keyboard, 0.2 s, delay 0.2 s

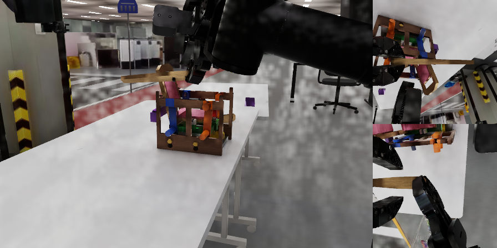R -10 44 805, -31 81 -50, -25 -58 -78, 51. L 14 86 768, -26 54 80, 6 -82 57, 11. Camera 318, 0 27 96, 100 0 0

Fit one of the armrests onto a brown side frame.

R> a5 f12 s6 L> x11
